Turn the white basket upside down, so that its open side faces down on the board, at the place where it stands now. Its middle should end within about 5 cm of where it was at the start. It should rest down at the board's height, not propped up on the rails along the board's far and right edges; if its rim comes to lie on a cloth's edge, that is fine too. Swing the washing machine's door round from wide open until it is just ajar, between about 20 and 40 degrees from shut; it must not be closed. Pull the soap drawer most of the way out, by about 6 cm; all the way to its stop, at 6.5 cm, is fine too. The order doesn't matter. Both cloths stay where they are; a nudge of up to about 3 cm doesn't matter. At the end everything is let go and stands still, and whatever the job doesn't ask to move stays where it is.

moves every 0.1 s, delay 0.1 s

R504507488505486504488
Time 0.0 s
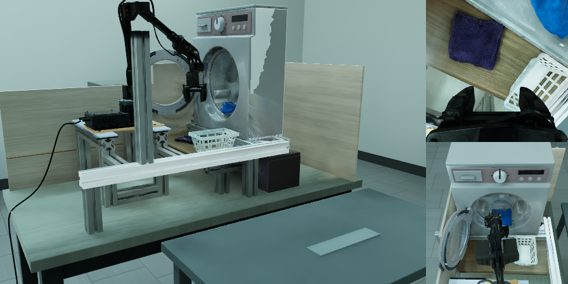C513 R483550625505599490590491456056

R509513473510472508488
R511516464513471508492
R510518462514473508500
R507517465516475507500
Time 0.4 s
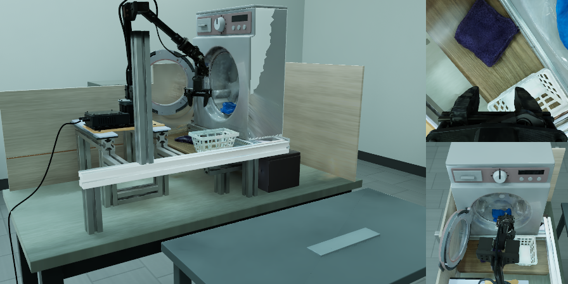C513 R485553617496600506600504499045

R505516466519475507500
R502514467522477507500
R501513469524478508500
R502511471526480506500
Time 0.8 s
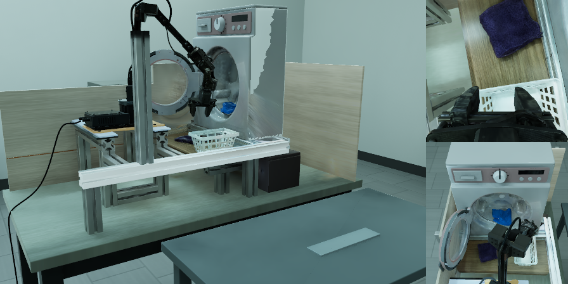C513 R486558605479593530590507542045

R501511472528481506500
R499511471529482506500
R499511471530482506500
R496512475523493504500
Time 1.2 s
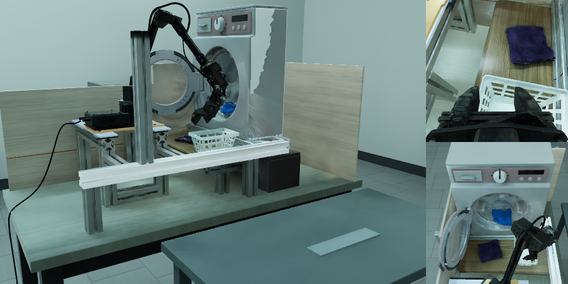C513 R486561594458573554572490569045

R493515478516503503500
R493509486509504502500
R497503493503503501500
R500499497
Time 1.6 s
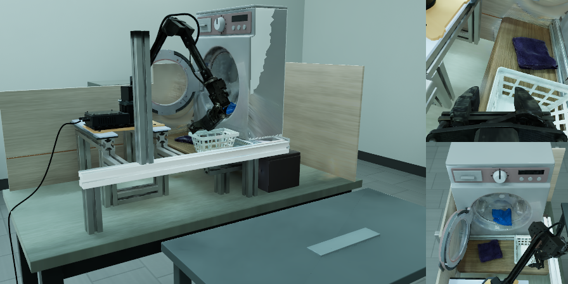C513 R484566587455560566572480567045

R499499498
R500499498
R500499498
R500500498
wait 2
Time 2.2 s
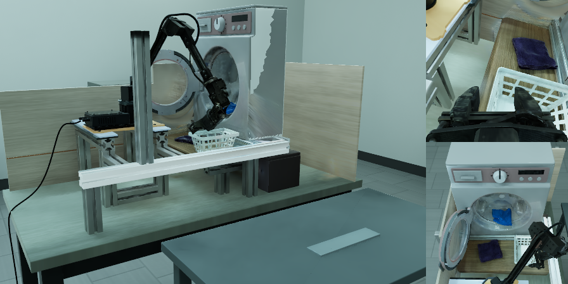C513 R484565587455560566572480567045

hold
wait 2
R498507501500503500500
R497512503500505500500
R497514503499506500500
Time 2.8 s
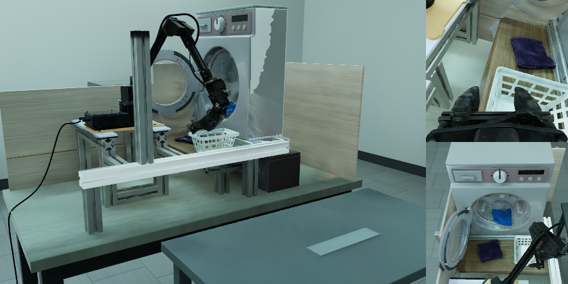C513 R485566587457559568573479565045

R496510502499504501500
R496508501499503501500
R498508501499504500500
R497509502499504500500
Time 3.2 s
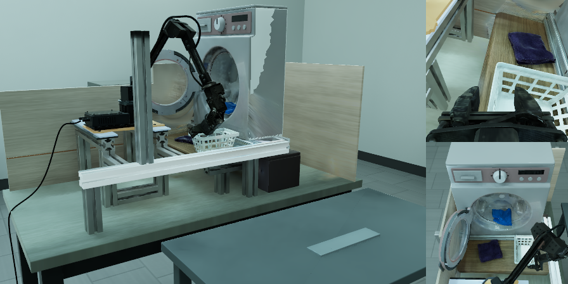C513 R484569588460559570577479561045

R496510502500504500500
R496510502500503500500
R497509502499503500500
R498506502499502501460
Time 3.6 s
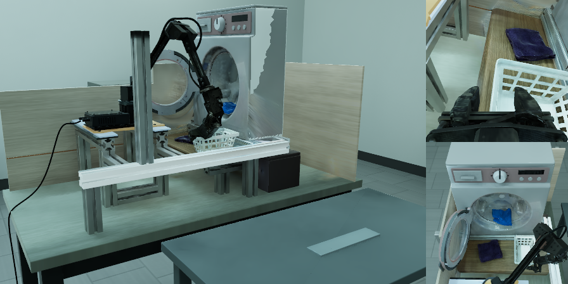C513 R484572589464559572579478557045

R498503501499501501460
R498502500499500500469
R499502500499501500489
R499502500499500500494
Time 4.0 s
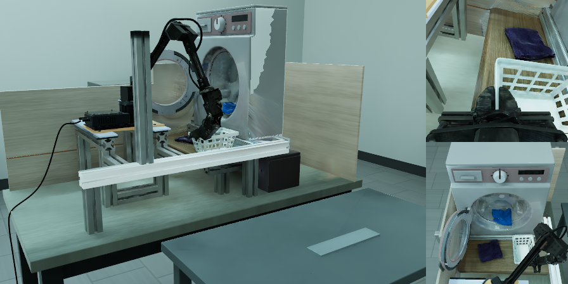C513 R484573589465559573580478556007

R498502500499500501494
R498502500499500501494
R499502500
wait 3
R497494502496492497494
R495487504493484494494
R495484503487485489494
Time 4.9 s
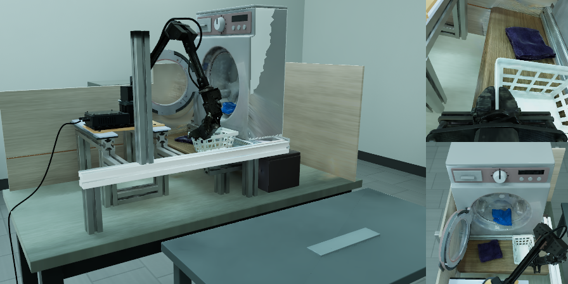C513 R482573589463561570578478559007

R497484506484488486494
R499483505483493483494
R499485504483496482494
R499486503482498482494
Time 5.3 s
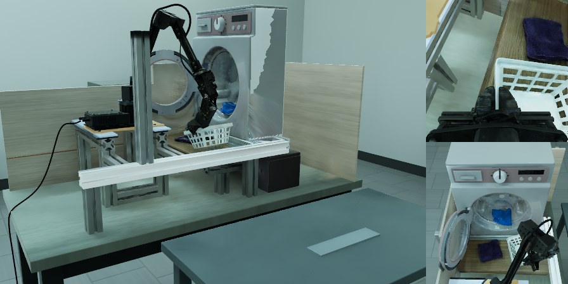C513 R481569590470582549566481572007

R500487503482499483494
R500489503482501483494
R500491503482503484494
R500492502482504484494
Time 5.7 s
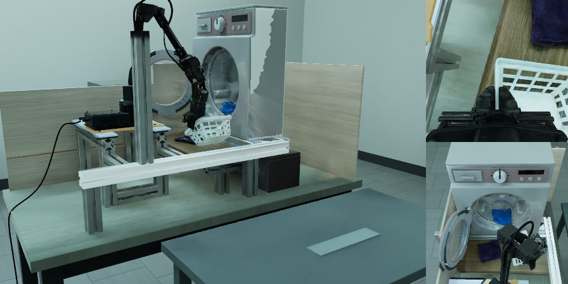C513 R480566590495597522567487573007

R500492502482504484494
R500493503482504485494
R500494503482504486494
R500495504481503487494
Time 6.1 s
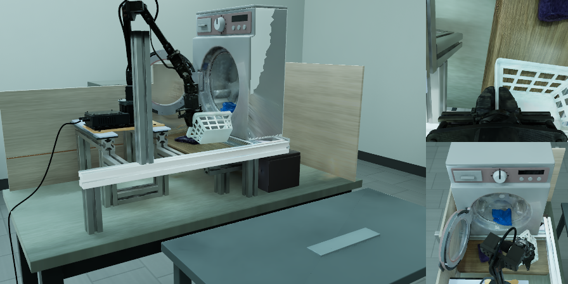C513 R480565589514599497573492568007

R500497503480502487494
R500498504479502488494
R499499503479503491494
R499500501477504491494
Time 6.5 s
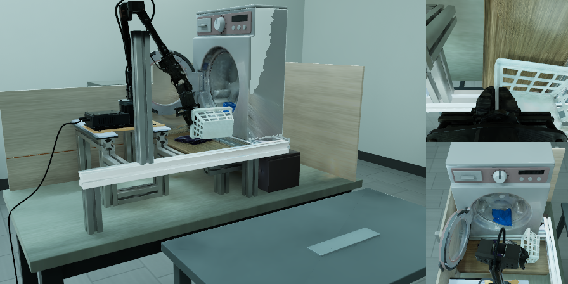C513 R481564589533588465579495561007

R499502499477505491494
R500503501476504492494
R500505501476505492494
R503509503476505493494
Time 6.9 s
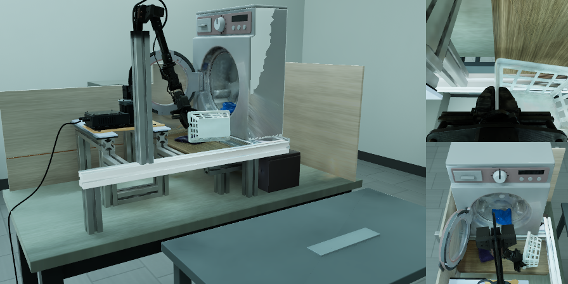C513 R479567587535571438586503551007

R502511503475505493494
R501514503475506493494
R500515502475506494494
R501513503479505495494
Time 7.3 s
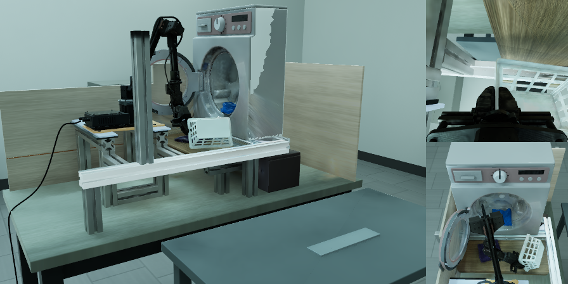C513 R479572587533543416590510541007

R501511503483503496494
R501508503486502496494
R500508503488502496494
R501504503492501497494
